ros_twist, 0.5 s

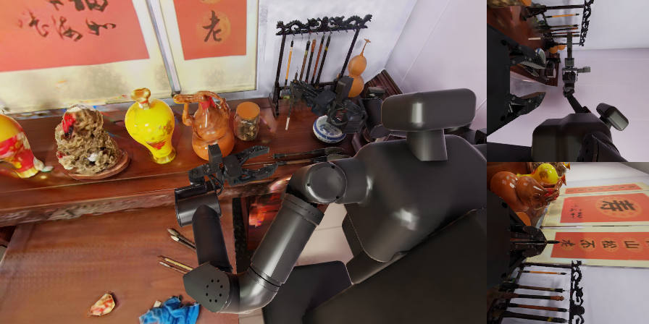R 493 143 551, 80 59 0, 59 -80 0, 8. L 213 272 490, 24 -97 0, -97 -24 -1, 64. Camera -285 424 1173, 58 -7 -81, -12 -99 0

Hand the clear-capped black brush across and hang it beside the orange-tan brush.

right_twist: {linear: {x: 0.130, y: -0.057, z: 0.003}, angular: {x: 0.00, y: 0.00, z: -0.44}}
right_gripper: {position: 0.000}
left_twist: {linear: {x: 0.000, y: 0.000, z: 0.000}, angular: {x: 0.00, y: 0.00, z: 0.00}}
left_gripper: {position: 0.064}
